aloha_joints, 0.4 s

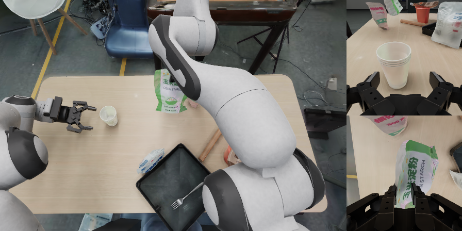R joints 12 40 8 -64 8 99 52, 676 16 259, -14 18 -97, -98 -19 11, 23. L joints 19 45 18 -99 -61 84 108, 534 374 86, 6 -91 -40, -100 -6 0, 85. Camera 235 -23 903, 38 3 -92, 7 -100 0
[0.333, 0.778, 0.316, -1.724, -1.070, 1.469, 1.878, 1.00, 0.212, 0.694, 0.140, -1.119, 0.131, 1.730, 0.907, 0.27]

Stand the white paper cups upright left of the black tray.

[0.354, 0.884, 0.290, -1.614, -1.090, 1.480, 1.868, 1.00, 0.146, 0.469, 0.133, -1.404, 0.162, 1.795, 0.915, 0.00]
